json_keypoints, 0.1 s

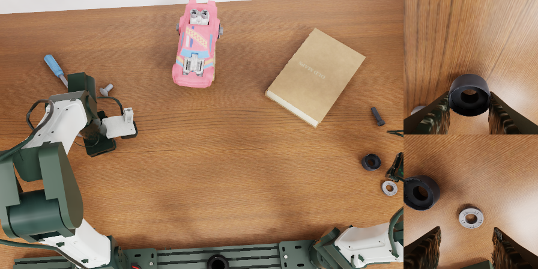R 165 -461 56, 3 3 -100, -51 -86 -4, 58. L 309 281 31, 1 0 -100, -96 -28 -1, 44. Camera 16 28 886, 33 -1 -94, -5 -100 -1
{"right": {"points": [161.8, -464.9, 175.6, 185.3, -427.5, 57.3, 145.0, -494.5, 54.0]}, "left": {"points": [307.1, 281.0, 151.1, 278.1, 272.3, 30.7, 339.1, 290.4, 31.5]}}

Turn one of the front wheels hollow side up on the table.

{"right": {"points": [156.7, -468.6, 186.5, 177.5, -433.6, 67.2, 139.6, -500.8, 65.9]}, "left": {"points": [307.0, 280.4, 146.2, 280.8, 273.9, 26.3, 331.5, 288.0, 26.0]}}
